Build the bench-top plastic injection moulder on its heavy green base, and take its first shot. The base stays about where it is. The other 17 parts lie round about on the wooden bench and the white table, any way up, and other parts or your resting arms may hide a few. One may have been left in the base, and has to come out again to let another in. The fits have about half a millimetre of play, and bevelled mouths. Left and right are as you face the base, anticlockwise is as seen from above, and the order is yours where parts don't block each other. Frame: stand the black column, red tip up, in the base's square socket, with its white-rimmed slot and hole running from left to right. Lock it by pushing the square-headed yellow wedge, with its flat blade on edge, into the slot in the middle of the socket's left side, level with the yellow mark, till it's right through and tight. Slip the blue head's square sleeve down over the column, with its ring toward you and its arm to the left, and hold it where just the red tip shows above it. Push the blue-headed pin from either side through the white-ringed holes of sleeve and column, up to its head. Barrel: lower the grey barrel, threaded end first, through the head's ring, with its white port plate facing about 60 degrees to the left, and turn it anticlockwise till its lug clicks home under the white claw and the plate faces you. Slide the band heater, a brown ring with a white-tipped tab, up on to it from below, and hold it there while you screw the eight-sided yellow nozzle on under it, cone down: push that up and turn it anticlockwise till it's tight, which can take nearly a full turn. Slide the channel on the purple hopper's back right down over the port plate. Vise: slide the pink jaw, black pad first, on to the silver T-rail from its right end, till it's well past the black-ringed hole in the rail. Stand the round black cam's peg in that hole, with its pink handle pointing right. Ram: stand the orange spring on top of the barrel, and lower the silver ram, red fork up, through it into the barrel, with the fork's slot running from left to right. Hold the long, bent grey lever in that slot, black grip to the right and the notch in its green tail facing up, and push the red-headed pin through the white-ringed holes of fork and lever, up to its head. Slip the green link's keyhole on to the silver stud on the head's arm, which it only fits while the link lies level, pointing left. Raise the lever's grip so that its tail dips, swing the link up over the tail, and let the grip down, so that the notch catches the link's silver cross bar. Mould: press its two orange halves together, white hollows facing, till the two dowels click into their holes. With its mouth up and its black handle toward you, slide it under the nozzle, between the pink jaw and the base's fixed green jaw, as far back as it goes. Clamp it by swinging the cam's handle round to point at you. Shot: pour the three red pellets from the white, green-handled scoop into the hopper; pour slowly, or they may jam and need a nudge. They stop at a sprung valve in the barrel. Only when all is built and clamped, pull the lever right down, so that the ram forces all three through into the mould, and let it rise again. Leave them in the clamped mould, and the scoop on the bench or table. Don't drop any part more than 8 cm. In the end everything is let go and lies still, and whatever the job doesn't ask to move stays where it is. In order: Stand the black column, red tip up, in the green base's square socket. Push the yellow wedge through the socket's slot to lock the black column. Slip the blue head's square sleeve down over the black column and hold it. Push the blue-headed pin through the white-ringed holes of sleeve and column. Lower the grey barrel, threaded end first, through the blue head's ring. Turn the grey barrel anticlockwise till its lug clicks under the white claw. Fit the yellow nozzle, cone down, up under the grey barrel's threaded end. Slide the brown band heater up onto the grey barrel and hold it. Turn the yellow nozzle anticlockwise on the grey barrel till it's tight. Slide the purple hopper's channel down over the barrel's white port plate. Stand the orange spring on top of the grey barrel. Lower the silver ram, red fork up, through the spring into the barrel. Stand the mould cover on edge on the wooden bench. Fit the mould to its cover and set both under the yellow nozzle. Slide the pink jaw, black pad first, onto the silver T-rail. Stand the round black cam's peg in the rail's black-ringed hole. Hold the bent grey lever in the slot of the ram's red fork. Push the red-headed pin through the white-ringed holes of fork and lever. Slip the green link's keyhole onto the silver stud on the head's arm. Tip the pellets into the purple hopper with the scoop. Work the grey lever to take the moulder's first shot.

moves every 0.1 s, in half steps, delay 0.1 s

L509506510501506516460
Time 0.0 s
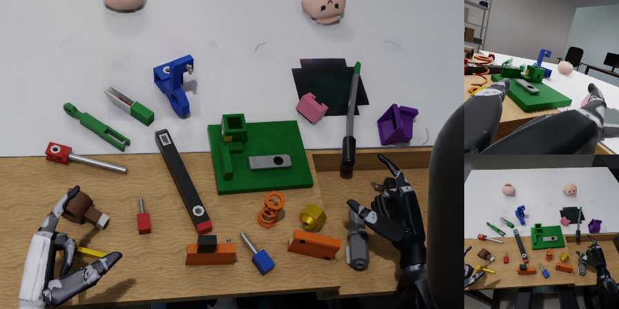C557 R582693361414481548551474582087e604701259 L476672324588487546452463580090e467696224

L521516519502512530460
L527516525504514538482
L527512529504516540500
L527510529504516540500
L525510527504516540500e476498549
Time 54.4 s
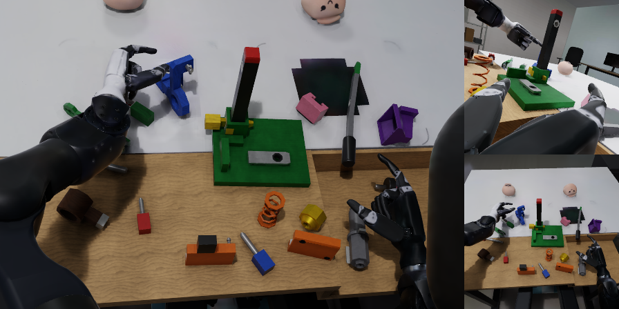C557 R582693361414481548551474582087e604701259 L491681410583524550447510584037e453640315

hold
hold
hold
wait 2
L512512507
L519522511
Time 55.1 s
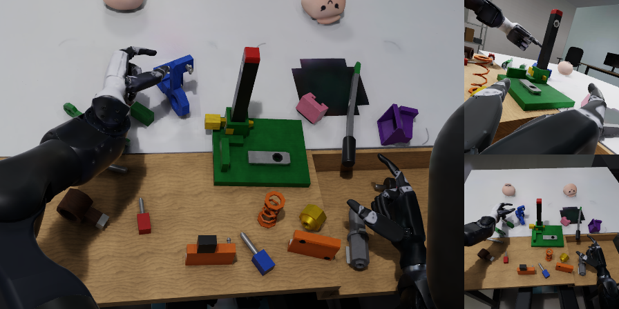C557 R582693361414481548551474582087e604701259 L491682410583525550447510584037e453641315

L527526511498500500500
L526520507
L524512505
L520510505
L518510505
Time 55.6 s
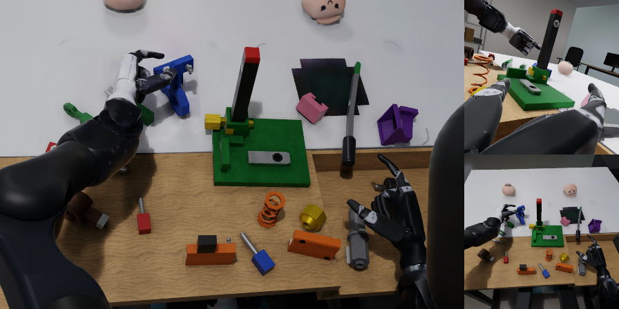C557 R582693361414481548551474582087e604701259 L495686412582526551446510583037e458644317

L518510507e514522501
L518510507e514522499
L516516503
L512514499
L510506499
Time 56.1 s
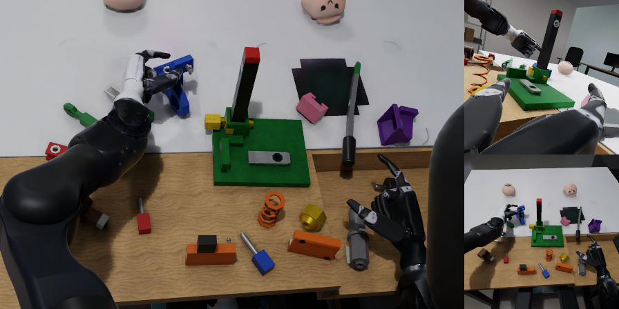C557 R582693361414481548551474582087e604701259 L498687414582525551445510583037e462648318

L504502500
hold
hold
hold
hold
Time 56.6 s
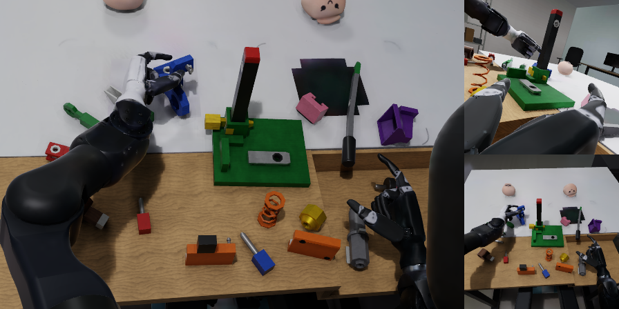C557 R582693361414481548551474582087e604701259 L498688414583525550446510583037e462648318

hold
hold
hold
L500498500500502500460
L502498500500502500460
L500498500500500500486
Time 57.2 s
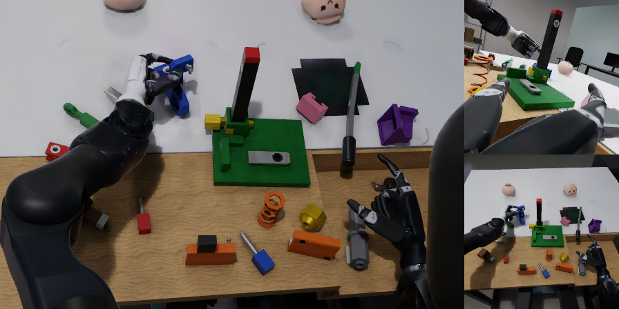C557 R582693361414481548551474582087e604701259 L499688413583525549447511584015e462648318

L498498500500500500493
L498498500500500500493
L498498502500498500493
L498500500
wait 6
L502474500
L502448500500502500493
L514450491500520498493
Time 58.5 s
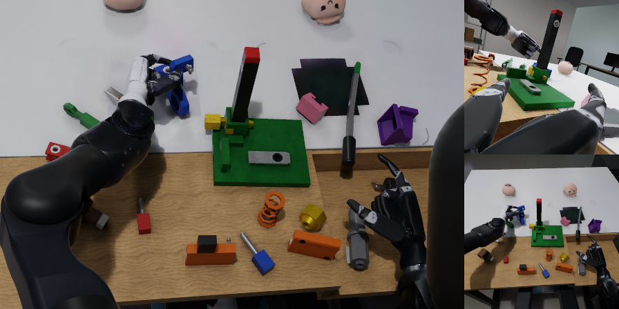C557 R582693361414481548551474582087e604701259 L500687413583527549447511584012e462647318

L513456487504532498493
L515474479504538500493
L517480477504538500493
L519488479502534500493
L517494483502528500493
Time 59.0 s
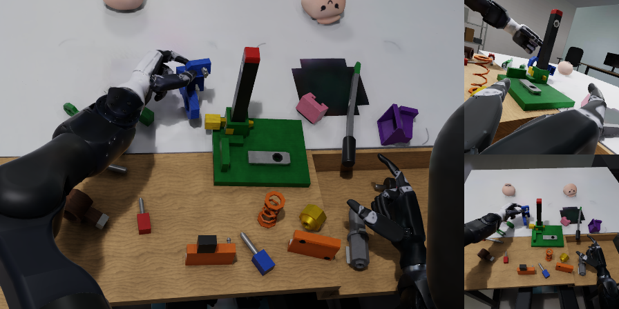C557 R582693361414481548551474582087e604701259 L506682407594525523473513595012e458643317

L515498485502522500493e504514498
L508504492502512500493e506520496
L502516498
L500524498
L506524494
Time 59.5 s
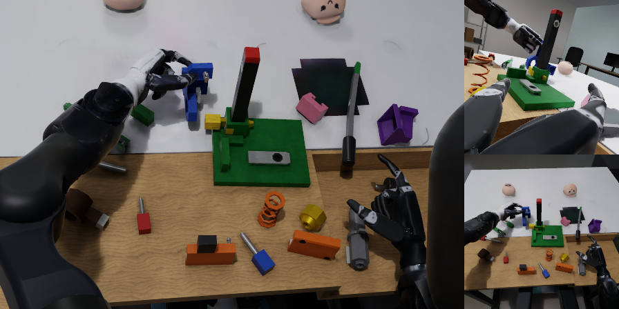C557 R582693361414481548551474582087e604701259 L507682405596526513484511598012e458645317

L508518496
L508516496
L508510496
L506504496
L506500498
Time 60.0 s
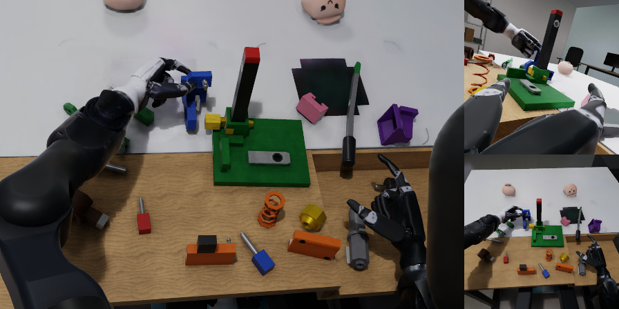C557 R582693361414481548551474582087e604701259 L507686405596526513483513598012e460647317

L504498498e502510498
L506498498
L504502498
L504504496
hold
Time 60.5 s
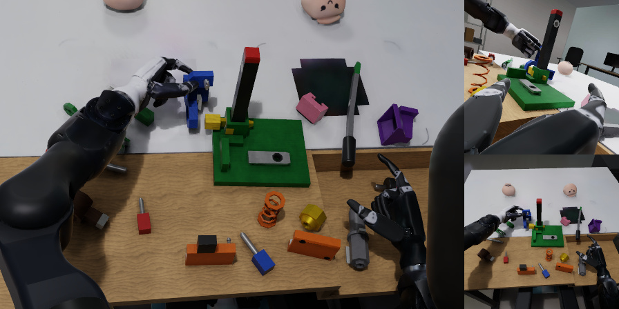C557 R582693361414481548551474582087e604701259 L507686405596526512484511598012e460648317

hold
L496498502
L496498502
hold
hold
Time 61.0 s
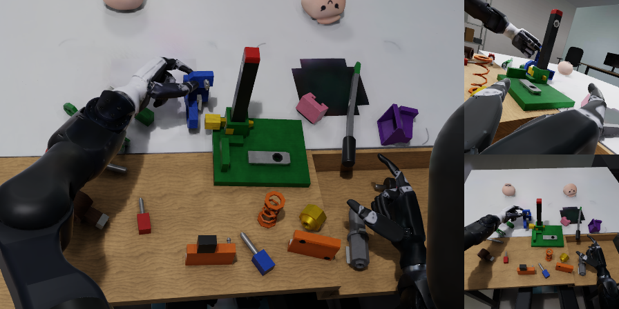C557 R582693361414481548551474582087e604701259 L507686405596526512484511598012e460648317

hold
L502504500
L504510498
L504514498500502498493
L506516498
L506510498
L508506498
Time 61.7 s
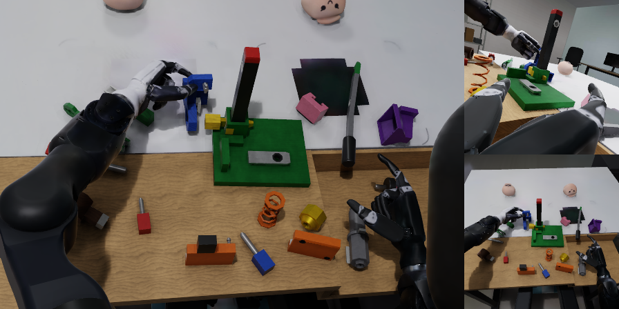C557 R582693361414481548551474582087e604701259 L507688405596526512485512598012e461650317

L506504496
L506504496
L502504498
L502506498
L504504498
L504502498
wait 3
L500500500500500500530
L500500500500500500530
L500500500500500500519
L498498500500500500506
